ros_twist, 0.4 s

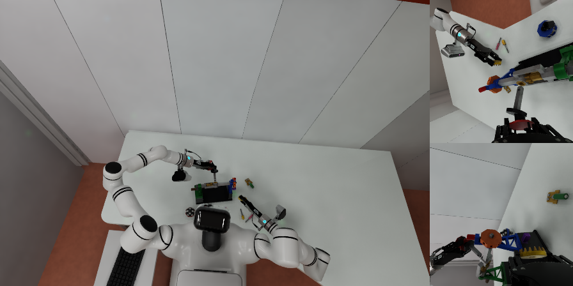R 288 -143 90, 69 69 -23, -7 -25 -96, 48. L 402 38 219, 16 -72 -68, 15 70 -70, 42. Camera -161 6 1423, 51 2 -86, 8 -100 3

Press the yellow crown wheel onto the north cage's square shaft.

right_twist: {linear: {x: -0.019, y: 0.095, z: 0.003}, angular: {x: -0.37, y: -0.52, z: 0.22}}
right_gripper: {position: 0.003}
left_twist: {linear: {x: 0.000, y: 0.000, z: 0.000}, angular: {x: 0.00, y: 0.00, z: 0.00}}
left_gripper: {position: 0.000}
